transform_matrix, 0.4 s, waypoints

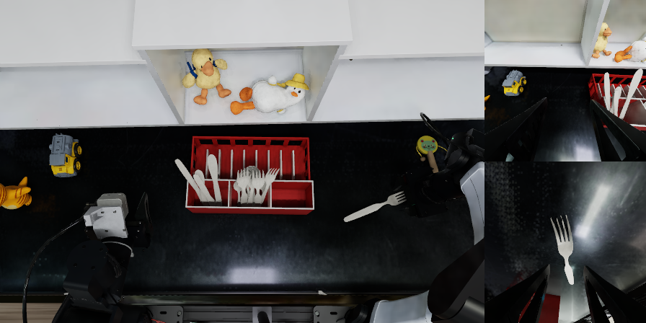R 274 -364 53, -3 19 -98, -97 -22 -1, 45. L 254 233 191, 91 0 -42, 0 -100 0, 59. Camera 147 -3 848, 27 2 -96, 0 -100 -2
right matrix: 0.220 -0.975 -0.030 0.274 -0.957 -0.222 0.185 -0.364 -0.188 -0.012 -0.982 0.053; gripper: 0.045
left matrix: 0.423 0.000 0.906 0.254 0.002 -1.000 -0.001 0.233 0.906 0.002 -0.423 0.191; gripper: 0.059

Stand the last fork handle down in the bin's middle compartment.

right matrix: 0.356 -0.934 -0.033 0.277 -0.929 -0.358 0.099 -0.373 -0.104 -0.005 -0.995 0.040; gripper: 0.046
left matrix: 0.429 -0.008 0.903 0.253 -0.012 -1.000 -0.003 0.233 0.903 -0.010 -0.429 0.191; gripper: 0.060
